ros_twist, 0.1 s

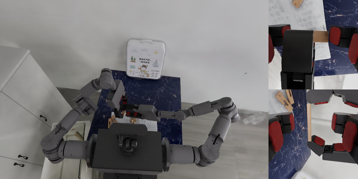R 358 65 193, 25 86 -44, 8 44 89, 105. L 375 73 184, -5 -18 -98, 95 -30 0, 70. Camera -156 -29 1333, 54 2 -84, 4 -100 1

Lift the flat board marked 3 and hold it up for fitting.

right_twist: {linear: {x: 0.005, y: 0.026, z: -0.011}, angular: {x: 0.00, y: 0.00, z: 0.00}}
right_gripper: {position: 0.106}
left_twist: {linear: {x: 0.000, y: 0.000, z: 0.000}, angular: {x: 0.00, y: 0.00, z: 0.00}}
left_gripper: {position: 0.058}
